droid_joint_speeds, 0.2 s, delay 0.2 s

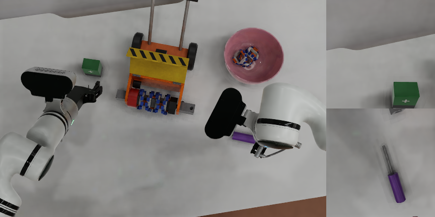R joints 44 88 -131 -106 52 102 17, 272 -234 124, 7 -20 -98, 80 -57 17, 13. L joints -23 -108 116 81 -18 -46 -25, 471 154 83, 62 -19 -76, -30 -95 0, 58. Camera 152 9 975, 25 -4 -97, -15 -99 0

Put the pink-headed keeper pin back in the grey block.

[-0.33, 0.02, 0.10, -0.23, -0.36, -0.41, 0.25, 1.00, 0.00, 0.00, 0.00, 0.00, 0.00, 0.00, 0.00, 0.00]
